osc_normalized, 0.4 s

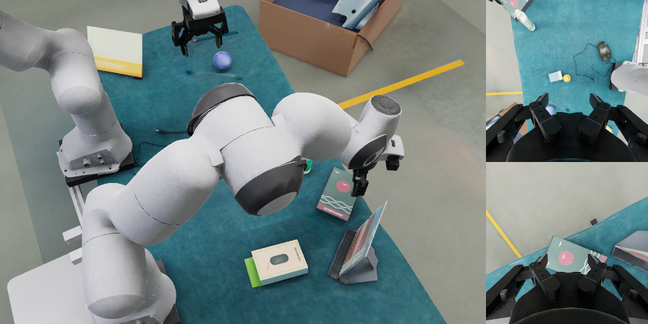R 639 -150 61, 0 0 -100, -42 -91 0, 85. L 332 246 324, 1 0 -100, -100 0 -1, 85. Camera 113 -615 1080, 21 52 -83, 93 -36 0

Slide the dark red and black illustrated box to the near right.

[0.032, 0.002, 0.002, -0.006, 0.002, 0.035, -1.00, 0.000, 0.000, 0.000, 0.000, 0.000, 0.000, -1.00]
